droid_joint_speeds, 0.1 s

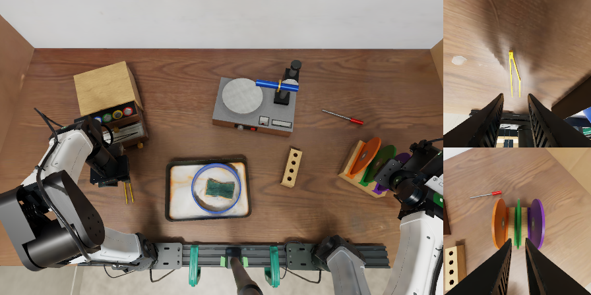R joints -38 58 42 -37 -4 -5, 224 -415 163, 51 -34 -79, -55 -84 1, 22. L joints 22 99 59 -64 -1 8, 212 346 53, -22 -7 -97, 26 -96 1, 37. Camera 64 35 786, 34 0 -94, 0 -100 0

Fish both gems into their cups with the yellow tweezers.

[0.00, 0.00, 0.00, 0.00, 0.00, 0.00, 0.75, 0.00, -0.02, 0.00, -0.02, 0.00, 0.00, 0.60]
